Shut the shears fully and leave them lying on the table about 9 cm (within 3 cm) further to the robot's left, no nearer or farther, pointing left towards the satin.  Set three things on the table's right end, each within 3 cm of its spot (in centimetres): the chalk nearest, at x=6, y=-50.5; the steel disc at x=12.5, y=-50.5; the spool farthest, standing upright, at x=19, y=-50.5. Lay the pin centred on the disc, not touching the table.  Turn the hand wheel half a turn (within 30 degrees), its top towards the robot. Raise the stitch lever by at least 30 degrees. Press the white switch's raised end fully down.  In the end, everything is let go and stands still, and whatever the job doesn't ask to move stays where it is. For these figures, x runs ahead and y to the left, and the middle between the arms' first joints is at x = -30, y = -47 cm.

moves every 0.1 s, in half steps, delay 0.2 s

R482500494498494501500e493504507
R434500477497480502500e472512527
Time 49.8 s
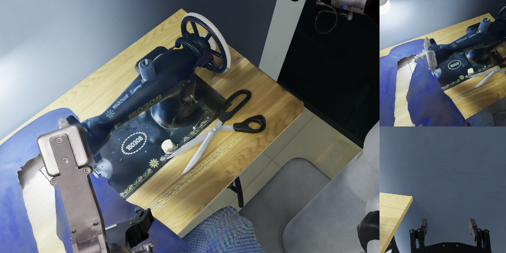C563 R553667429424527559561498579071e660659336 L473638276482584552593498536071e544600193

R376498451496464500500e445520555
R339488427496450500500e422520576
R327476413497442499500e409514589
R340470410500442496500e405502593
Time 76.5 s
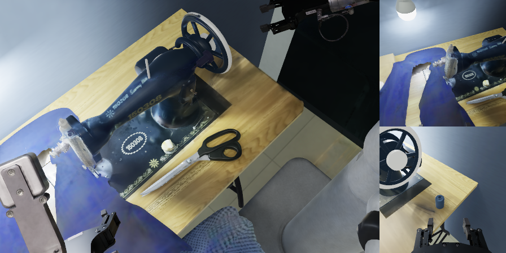C563 R541670400412547506507500600051e669653360 L456643275472575561589497545071e540611196

L391558510520480506500e458560535
L393564516518482506500e454556540
L399570522513484506500e450550545
L403568526509484506500e448542546
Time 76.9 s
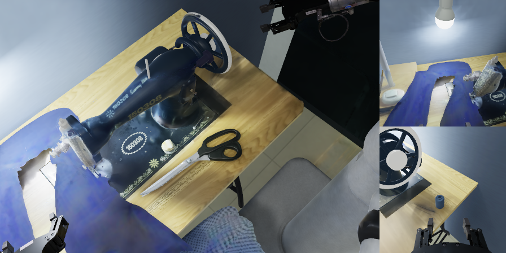C563 R541670400412547506507500600051e669653360 L434655276460564565582493557071e532622202

L409564527506486506500e449534547
L416556528502488508500e451526546
L426548524501488509500e455520542
L436538522500490507500e461512536
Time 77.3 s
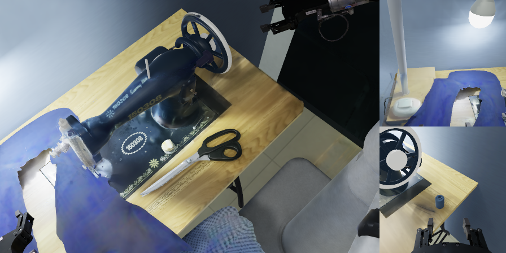C563 R541670400412547506507500600051e669653360 L415668281450559563576495565071e523629211

L449530517497492507500e467508530
L461518512497496507500e474504523
L476510507e483502515
L489502502e493500507
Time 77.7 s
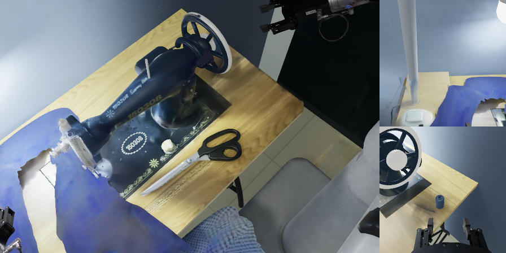C563 R541670400412547506507500600051e669653360 L405675284444557559572499569071e517632216

L497498502
hold
hold
hold
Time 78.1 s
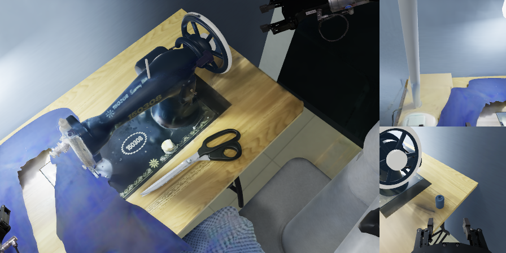C563 R541670400412547506507500600051e669653360 L403676285443557559572500569071e515632218

hold
L493502507
L487506513
L484508517
L484508517
L486510516
L489514513
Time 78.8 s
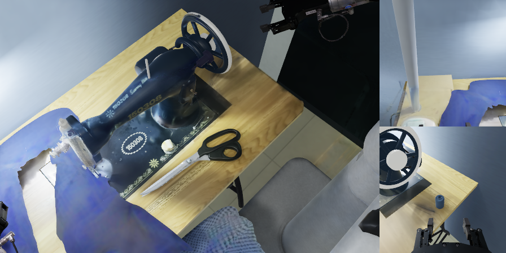C563 R541670400412547506507500600051e669653360 L401677287443557559572500569071e513632221

L495520508
L498524504
L503508501
L509494495
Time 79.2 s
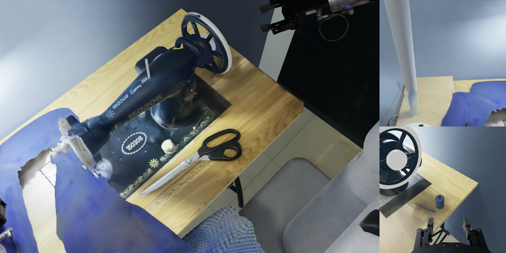C563 R541670400412547506507500600051e669653360 L399680289443557559572501569071e511633223

L509486492
L506480491
L513480490500498500478
L519482489500498500478
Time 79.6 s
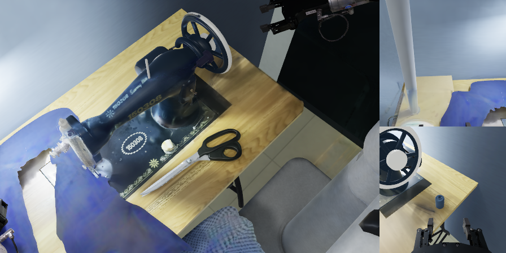C563 R541670400412547506507500600051e669653360 L400678288443557559572500569071e513633221

L523484488500500500485
L525486487
L525486487
L515494491
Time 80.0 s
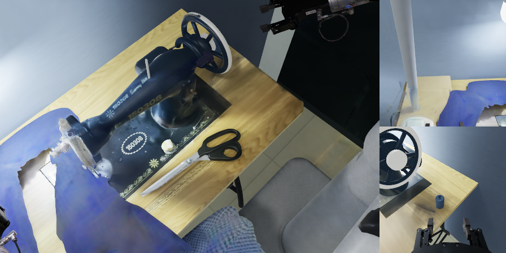C563 R541670400412547506507500600051e669653360 L404674286443557559572500569049e516632218

L505500497
hold
hold
hold
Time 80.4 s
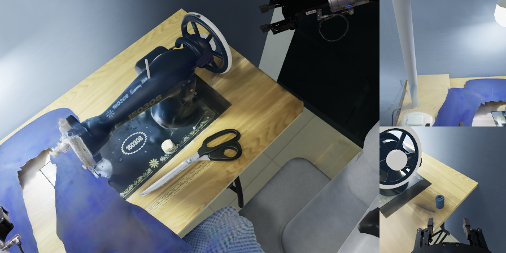C563 R541670400412547506507500600051e669653360 L406673285443557559572501569049e519632216

L515504505502502499500e508504498
L544508515503508498500e526510489
L585510523504514495500e550516479
L619506521504520495500e575518469
L637498510503522498500e594512462
L641490493500520500500e603500458
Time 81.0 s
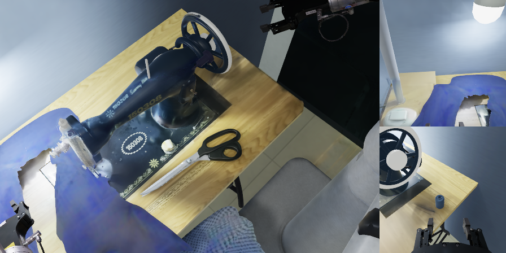C563 R541670400412547506507500600051e669653360 L418673288448557564577497564049e525634213

L637480482496518500500e606488459
L622476477494514501500e595478463
L594478478492510502500e578474471
L560488482494508501500e548480482
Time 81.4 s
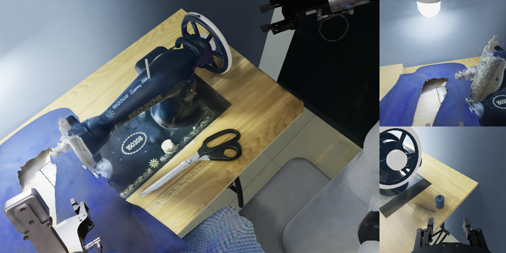C563 R541670400412547506507500600051e669653360 L448669287459557571586498551049e544633205

L525496492e521490492
L504500495
hold
hold
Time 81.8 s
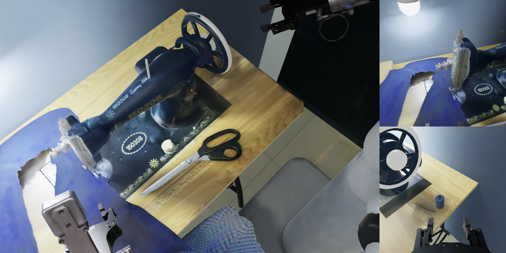C563 R541670400412547506507500600051e669653360 L455668286461559571587499549049e552631203

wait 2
L509508511e500500500
L528528542497506499500e497502502
L560550578495514499500e492504502
L587558608496520500500e489506505
L613558623500524500500e487506506
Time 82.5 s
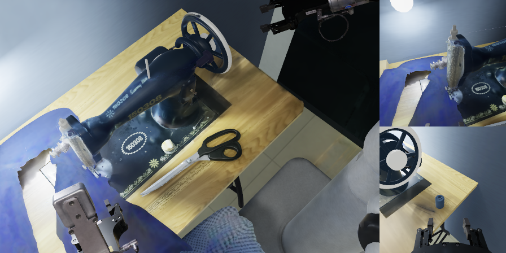C563 R541670400412547506507500600051e669653360 L460674293463560571589501546049e551631203

L625548620503524498500e487506506
L623534605503520498500e487506506
L605518584504516500500e490504504
L572508552504510500500e492502502
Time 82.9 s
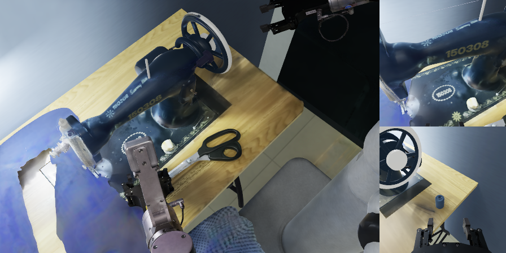C563 R541670400412547506507500600051e669653360 L483684315473560575595501532049e549632204

L530502522e496500500
L508500505
hold
hold
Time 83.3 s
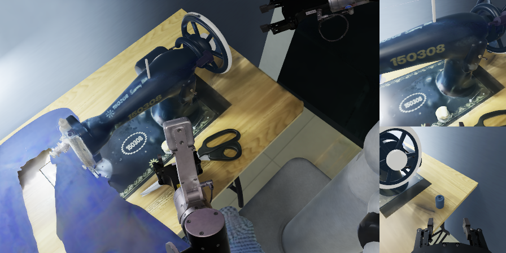C563 R541670400412547506507500600051e669653360 L492685322477559578596500528049e548632204

hold
L496506509
L493512516
L493516519
L493516519
L491516520
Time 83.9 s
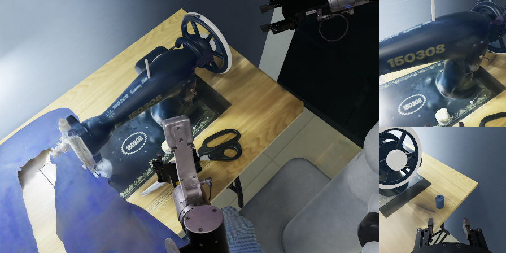C563 R541670400412547506507500600051e669653360 L491686323477559578596500528049e547634205

L491516520
L491516520
L494518520
L494518520
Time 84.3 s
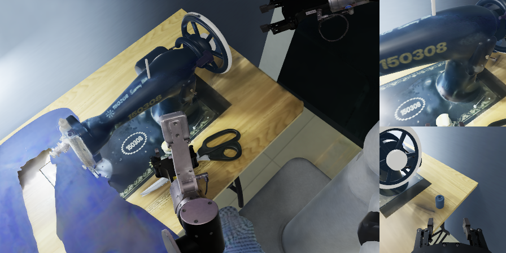C563 R541670400412547506507500600051e669653360 L490690328477559578596500528049e544637208

L494516520
L496510512
L499506505
L499504503500500500470
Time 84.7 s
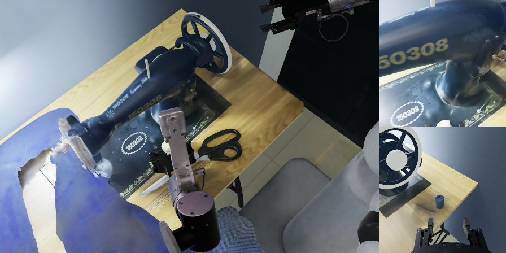C563 R541670400412547506507500600051e669653360 L489693331477559578596500528049e542640211

L499502503502500499470
L498500501502500499480
L500500500499500498492
L500500500499500498492
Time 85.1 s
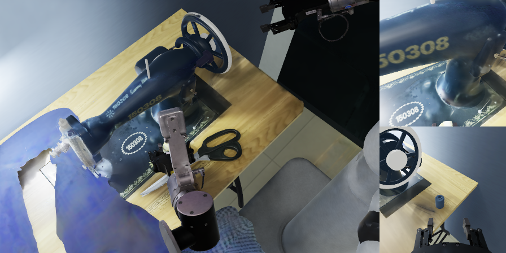C563 R541670400412547506507500600051e669653360 L488694331477558578596500528027e542640212

L500500500500500500492
L510492496
L518486491
L522484489
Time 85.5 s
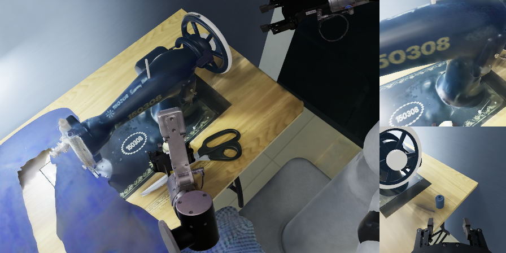C563 R541670400412547506507500600051e669653360 L489693331477559578596500528027e543640211

L522484486
L522482486
L517486490
L517488490
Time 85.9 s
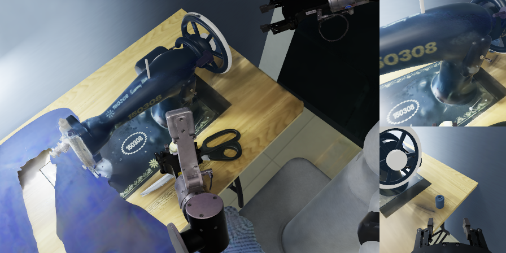C563 R541670400412547506507500600051e669653360 L493690329477559578596500528027e545637208

L519486489
L523482488
L523482488
L523484488
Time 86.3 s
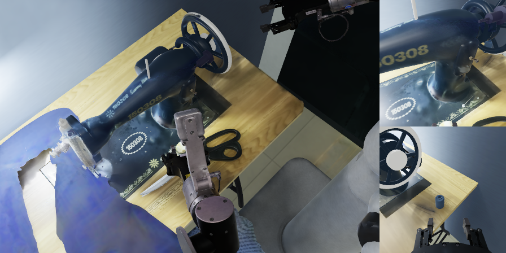C563 R541670400412547506507500600051e669653360 L497687327477559578596500528027e548635206

L517488490
L507494493
hold
hold
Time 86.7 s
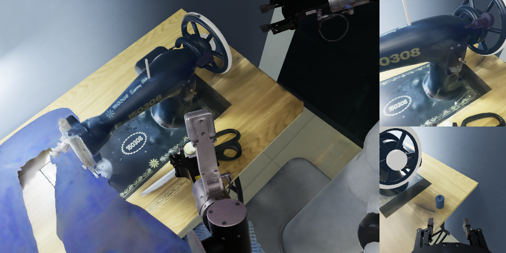C563 R541670400412547506507500600051e669653360 L500684325477559578596500528027e551632204

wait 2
L500500504e499504503
L503504517502498496490e495514510
L509506537506498494490e489526521
L516508556508498490490e482538532
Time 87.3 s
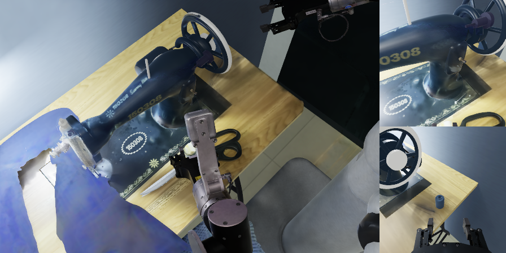C563 R541670400412547506507500600051e669653360 L500684326477559578596499529027e550634205

L523508575510498489490e477548542
L531506589510500489490e469554552
L543504601508504490490e463554562
L550502608506508491490e455554572
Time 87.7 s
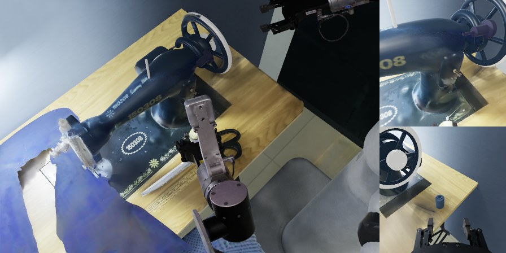C563 R541670400412547506507500600051e669653360 L505687339480556580595491530027e546642213

L560498613506510494490e449548578
L565496610503514498490e445542583
L572494603501518502490e443532587
L569494594499518505490e442524585
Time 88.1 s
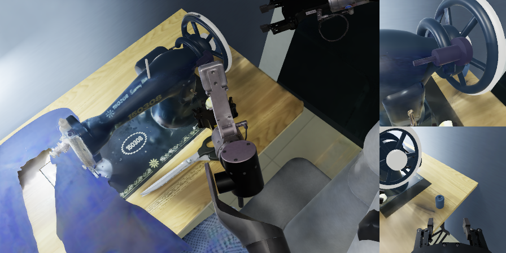C563 R541670400412547506507500600051e669653360 L516688360487555583596486524027e537651227

L566494581496518509490e443514584
L558496568494518513490e448506576
L547498553495516515490e453500569
L535498542497514514490e461496554
